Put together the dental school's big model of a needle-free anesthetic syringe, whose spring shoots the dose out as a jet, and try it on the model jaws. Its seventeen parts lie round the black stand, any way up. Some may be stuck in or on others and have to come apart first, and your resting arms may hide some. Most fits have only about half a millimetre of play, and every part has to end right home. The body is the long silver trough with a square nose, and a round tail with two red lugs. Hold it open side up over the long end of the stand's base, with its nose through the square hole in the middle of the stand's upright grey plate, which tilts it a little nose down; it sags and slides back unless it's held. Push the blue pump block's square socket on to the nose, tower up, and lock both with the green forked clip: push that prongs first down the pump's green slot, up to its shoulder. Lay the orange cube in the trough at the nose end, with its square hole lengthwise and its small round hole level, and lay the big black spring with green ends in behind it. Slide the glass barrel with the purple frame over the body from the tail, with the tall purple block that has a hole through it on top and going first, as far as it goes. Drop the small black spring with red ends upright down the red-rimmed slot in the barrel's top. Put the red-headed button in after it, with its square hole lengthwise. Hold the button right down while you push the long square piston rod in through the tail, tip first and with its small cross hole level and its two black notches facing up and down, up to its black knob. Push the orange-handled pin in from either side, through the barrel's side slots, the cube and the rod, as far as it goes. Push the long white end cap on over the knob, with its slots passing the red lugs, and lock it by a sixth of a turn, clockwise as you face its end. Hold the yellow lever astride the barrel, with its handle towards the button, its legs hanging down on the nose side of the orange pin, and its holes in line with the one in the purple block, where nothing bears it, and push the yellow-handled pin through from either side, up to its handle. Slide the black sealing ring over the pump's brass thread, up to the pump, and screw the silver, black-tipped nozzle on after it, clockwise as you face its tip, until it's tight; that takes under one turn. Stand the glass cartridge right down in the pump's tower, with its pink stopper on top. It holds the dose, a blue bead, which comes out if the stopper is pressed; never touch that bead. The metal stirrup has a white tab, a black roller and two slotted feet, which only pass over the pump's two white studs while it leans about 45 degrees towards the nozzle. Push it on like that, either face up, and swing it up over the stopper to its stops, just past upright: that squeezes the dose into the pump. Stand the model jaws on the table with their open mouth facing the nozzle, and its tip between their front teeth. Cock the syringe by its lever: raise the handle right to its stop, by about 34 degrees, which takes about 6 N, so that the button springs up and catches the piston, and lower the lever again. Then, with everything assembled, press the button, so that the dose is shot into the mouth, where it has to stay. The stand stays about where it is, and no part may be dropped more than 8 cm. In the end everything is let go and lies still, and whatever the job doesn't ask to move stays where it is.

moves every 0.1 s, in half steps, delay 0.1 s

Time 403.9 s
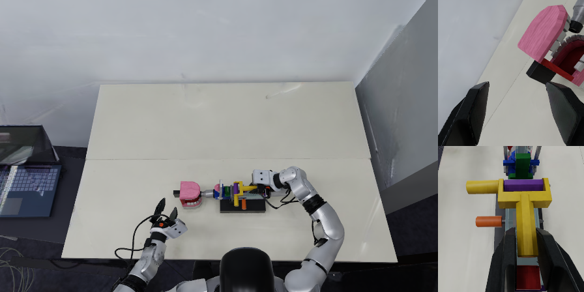C563 R526751335424565499498500600016e579718293 L460747321519525595553579469054e438715238

R497496499499502509490
R497496499499502507490
R497496499499502507490
R497496499500500506490
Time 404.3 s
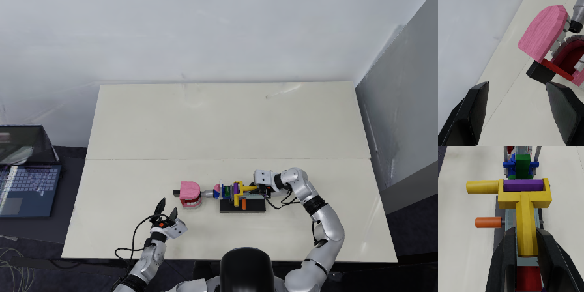C563 R526751335423564499499501600016e579719292 L460747321519525595553579469054e438715238

R497496499
R497496499
R497496499
R500500500500500500514
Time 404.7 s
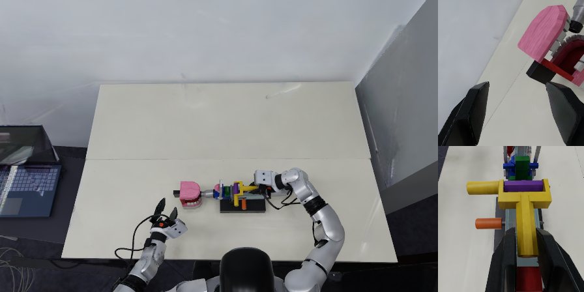C563 R526751335422563499499501600016e579719292 L460747321519525595553579469054e438715238

R503502501501500497508
R506510500500500494500
R507518497497500493500
R507518495495500493500
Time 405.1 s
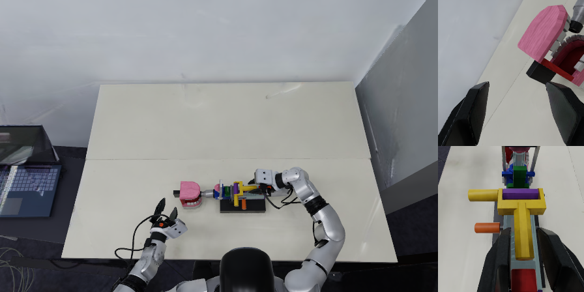C563 R525749335421561500499498600024e580719292 L460747321519525595553579469054e438715238

R507518497494500492500
R507520497494500492500
R506518498497502493500
R503512497
